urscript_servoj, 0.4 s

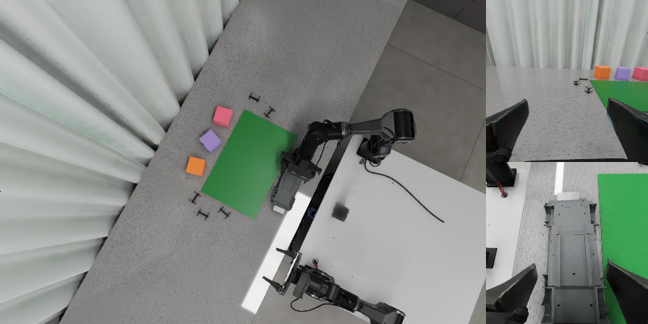R joints 29 91 -64 39 58 -83, 247 -27 51, -3 59 -81, 100 4 -1, 88. L joints 0 -3 3 4 6 -11, 185 296 94, 100 3 -1, 3 -100 2, 99. Camera 364 188 1327, 6 -14 -99, -89 -45 1
servoj([0.5129, 1.5876, -1.1185, 0.6799, 1.0118, -1.4543]) # right
rq_move(30) # right
servoj([-0.0022, -0.0592, 0.0482, 0.0722, 0.1040, -0.1966]) # left
rq_move(0) # left

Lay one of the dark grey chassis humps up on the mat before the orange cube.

servoj([0.5134, 1.5910, -1.1120, 0.6817, 1.0024, -1.4588]) # right
rq_move(106) # right
